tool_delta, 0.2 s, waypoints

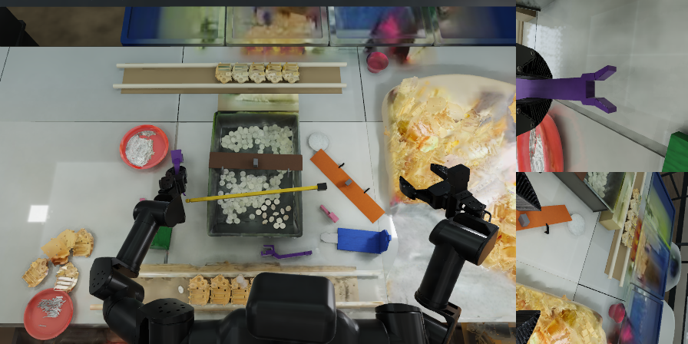R 500 1092 407, -30 57 76, 93 0 37, 105. L -310 1331 498, -9 72 69, -99 2 -15, 20. Camera 1389, 0 94 35, 100 0 0

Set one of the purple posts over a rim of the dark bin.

L478495461502510489480
